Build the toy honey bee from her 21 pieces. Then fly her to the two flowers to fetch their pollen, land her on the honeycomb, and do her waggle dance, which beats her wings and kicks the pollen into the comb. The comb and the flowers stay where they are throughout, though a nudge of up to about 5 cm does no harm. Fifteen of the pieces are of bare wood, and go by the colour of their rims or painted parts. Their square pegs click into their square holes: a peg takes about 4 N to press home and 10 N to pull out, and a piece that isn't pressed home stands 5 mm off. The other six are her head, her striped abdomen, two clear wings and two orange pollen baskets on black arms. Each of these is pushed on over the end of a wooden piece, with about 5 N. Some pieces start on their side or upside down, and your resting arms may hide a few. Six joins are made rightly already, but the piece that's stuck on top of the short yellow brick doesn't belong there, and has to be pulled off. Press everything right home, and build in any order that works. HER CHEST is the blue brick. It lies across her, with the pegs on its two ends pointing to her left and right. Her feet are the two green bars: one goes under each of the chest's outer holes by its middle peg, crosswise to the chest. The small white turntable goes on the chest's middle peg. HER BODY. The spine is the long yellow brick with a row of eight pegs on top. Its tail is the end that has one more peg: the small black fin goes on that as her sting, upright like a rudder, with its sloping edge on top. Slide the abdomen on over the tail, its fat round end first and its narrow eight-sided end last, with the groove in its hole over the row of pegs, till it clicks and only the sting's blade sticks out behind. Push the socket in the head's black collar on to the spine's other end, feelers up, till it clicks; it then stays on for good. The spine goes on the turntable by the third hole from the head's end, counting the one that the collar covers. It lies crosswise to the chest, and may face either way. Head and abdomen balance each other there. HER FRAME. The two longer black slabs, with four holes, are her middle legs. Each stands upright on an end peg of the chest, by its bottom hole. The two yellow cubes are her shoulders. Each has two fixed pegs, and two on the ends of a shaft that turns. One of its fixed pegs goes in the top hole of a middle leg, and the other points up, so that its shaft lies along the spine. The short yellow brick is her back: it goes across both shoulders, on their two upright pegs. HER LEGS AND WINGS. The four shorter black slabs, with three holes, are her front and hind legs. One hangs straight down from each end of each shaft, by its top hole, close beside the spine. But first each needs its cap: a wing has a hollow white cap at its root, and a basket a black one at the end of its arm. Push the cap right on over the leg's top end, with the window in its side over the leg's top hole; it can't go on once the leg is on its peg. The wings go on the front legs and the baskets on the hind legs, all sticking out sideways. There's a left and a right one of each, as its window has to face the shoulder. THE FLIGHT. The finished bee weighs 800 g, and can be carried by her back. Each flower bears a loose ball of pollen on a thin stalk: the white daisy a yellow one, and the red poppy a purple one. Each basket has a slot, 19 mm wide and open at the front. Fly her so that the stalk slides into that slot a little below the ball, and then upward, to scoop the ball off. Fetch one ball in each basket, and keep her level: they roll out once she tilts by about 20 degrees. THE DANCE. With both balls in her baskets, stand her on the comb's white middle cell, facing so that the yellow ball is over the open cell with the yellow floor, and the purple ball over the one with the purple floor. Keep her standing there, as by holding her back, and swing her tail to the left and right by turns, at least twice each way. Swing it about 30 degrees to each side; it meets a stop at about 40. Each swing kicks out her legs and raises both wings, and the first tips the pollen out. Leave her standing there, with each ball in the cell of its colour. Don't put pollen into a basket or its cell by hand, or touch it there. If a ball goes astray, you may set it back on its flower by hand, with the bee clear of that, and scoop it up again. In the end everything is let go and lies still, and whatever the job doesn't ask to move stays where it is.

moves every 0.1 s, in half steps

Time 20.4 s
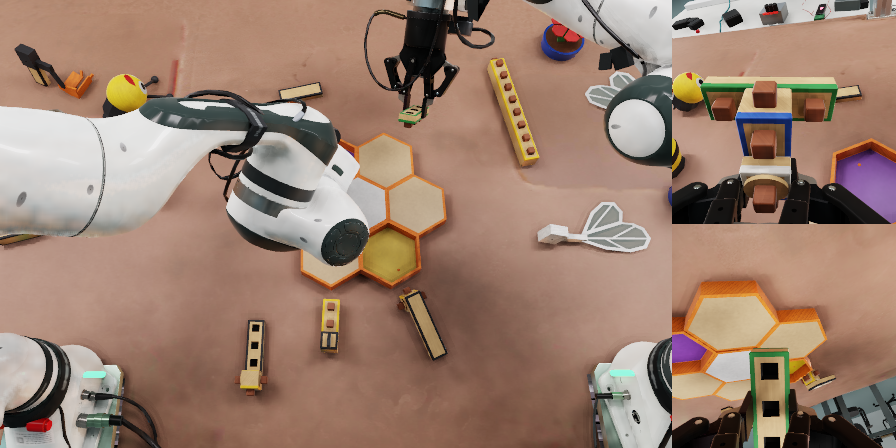C569 R534718388488569428590478464032e607644343 L471718368467562571594525521032e407599291

R440470482454536508490 L576480492522544536490
R442468482454536508490 L576480490522544534490
R444464480454536506490 L576482488522544534490
R446462478454536506490 L576482486522544534490
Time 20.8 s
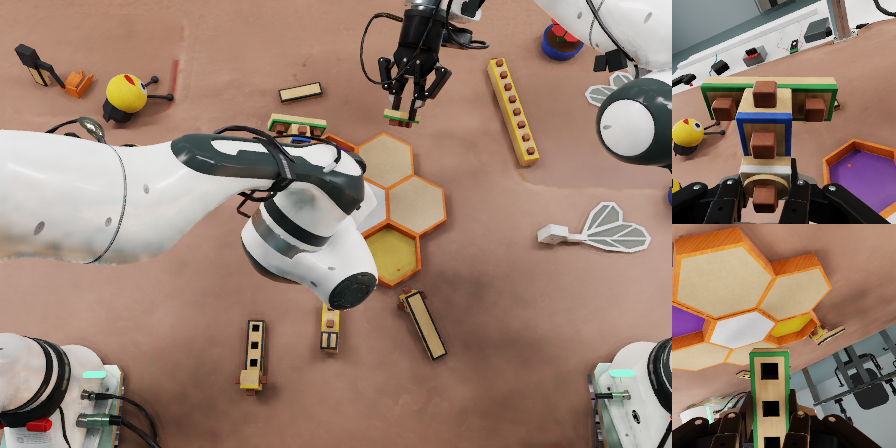C569 R528713384476553418583468455032e608650345 L478713366473549583592540506032e411600288

R446460476454538506490 L576482486522544536490
R448458474452538506490 L576482482522544536490
R450460470452538504490 L576482480520544536490
R452460470452538502490 L574484478520544536490
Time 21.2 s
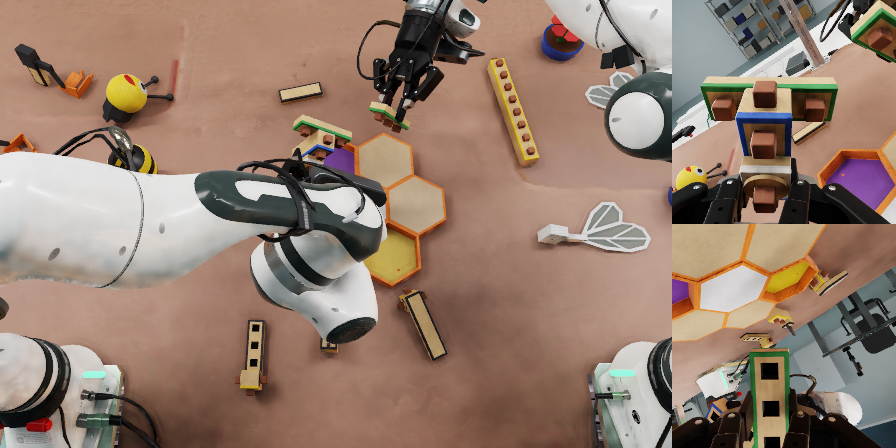C569 R522707380465536414577458451032e611650347 L485709363481538591584553495032e413601287

R452460466456538502490 L572484476520544536490
R452458464458536500490 L568484476522544536490
R456470458468530500490 L564486474520542534490
R460482456478524500490 L560490474518540530490
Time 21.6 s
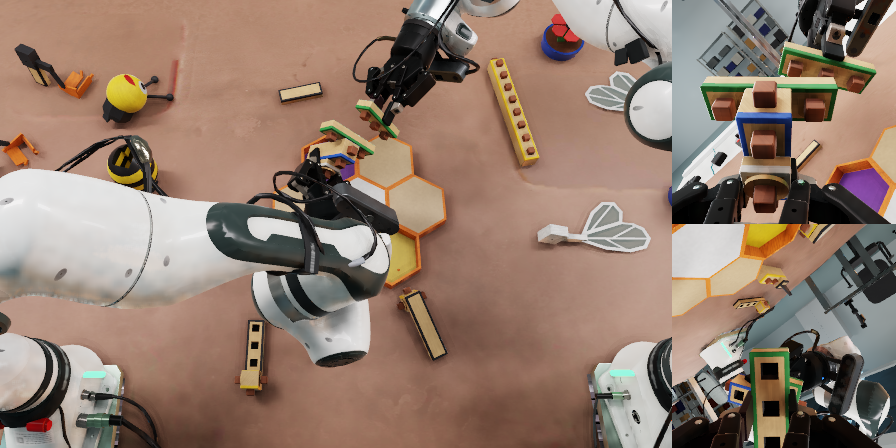C569 R516701375454519413570448451032e615646346 L493704361494526596572568486032e415602285

R464492460486520500490 L554494476516534526490
R468498468492516500490 L546496480514530522490
R472500476494514502490 L540500482512526518490
R476502484496514502490 L536502484510522516490
